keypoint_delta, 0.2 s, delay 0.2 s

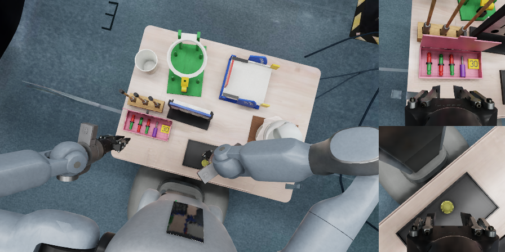R 76 1075 -99, -13 99 -10, -57 0 82, 48. L -244 1010 -1, 31 93 19, 93 -26 -25, 26. Camera 1138, 0 100 5, 100 0 0

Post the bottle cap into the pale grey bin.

R495523496502499496497499503 L500500500504499498496501501
